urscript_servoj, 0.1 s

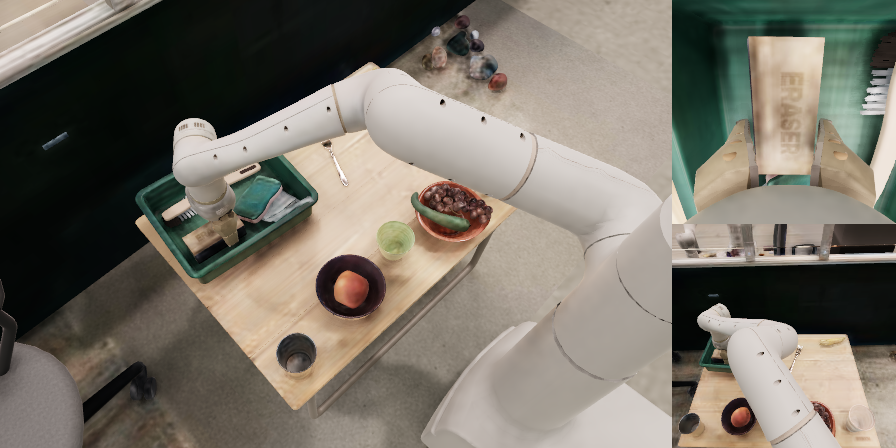R joints 31 71 33 39 -32 77 -26, 718 233 40, 0 0 -100, 99 -16 0, 68. Camera 125 509 1088, 34 -38 -86, -74 -68 0
servoj([0.5466, 1.2348, 0.5822, 0.6846, -0.5558, 1.3412, -0.4579])
rq_move(131)

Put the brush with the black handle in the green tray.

rq_move(195)
